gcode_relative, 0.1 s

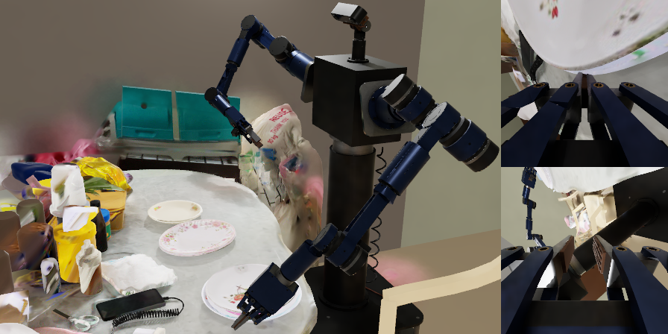R 202 -258 196, -27 89 -37, -41 -46 -79, 27. L 564 572 32, 47 -38 -80, -60 52 -61, 0. Camera 935 1678 851, -32 -88 -34, -94 34 0

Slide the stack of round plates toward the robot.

T1 G91 G1 X5.9 Y2.4 Z-0.8 A-0.5 B-1.0 C0.0 S26.3
T2 G91 G1 X-0.9 Y-1.4 Z0.0
